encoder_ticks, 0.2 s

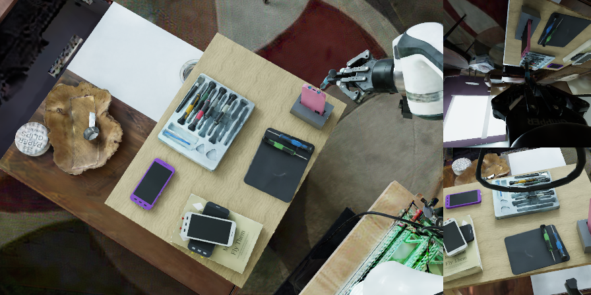R joints -86 10 35 -135 67 134 -130, 435 -322 490, 67 32 -67, -41 91 2, 11. Camera 331 192 1643, 16 -17 -97, -74 -68 0
1073,2160,2443,508,2806,3569,572,11

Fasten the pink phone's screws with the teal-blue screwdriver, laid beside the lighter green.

1075,2090,2463,426,2931,3641,574,0
